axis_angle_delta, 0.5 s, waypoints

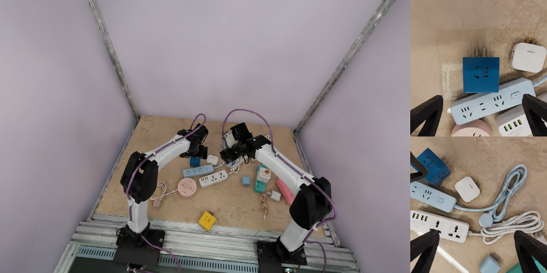R 385 -61 182, 41 28 -87, 66 -75 7, 83. L 395 117 118, 32 -3 -95, -1 -100 3, 87. Camera -90 42 871, 64 3 -77, 9 -100 3

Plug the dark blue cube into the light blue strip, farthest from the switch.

right gripper: 8.4
left position: 0.7 0.0 0.0; rotation: 0.60 -0.70 -0.39 2.7; gripper: 8.8
